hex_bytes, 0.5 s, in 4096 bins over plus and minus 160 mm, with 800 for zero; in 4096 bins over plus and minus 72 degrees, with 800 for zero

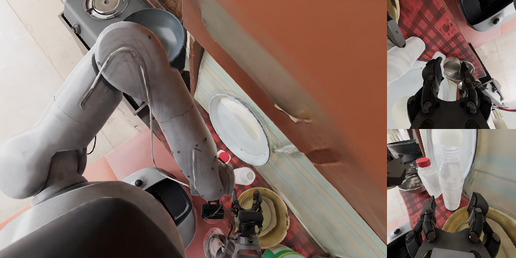R 195 754 -45, 6 13 99, 100 0 -6, 79. L 45 725 -1, 1 100 0, -100 1 0, 39. Camera 875, 0 97 25, 100 0 0

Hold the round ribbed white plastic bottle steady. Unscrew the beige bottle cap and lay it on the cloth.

7E97E26647EB7DA80556480784DB0D7F180080FFFF
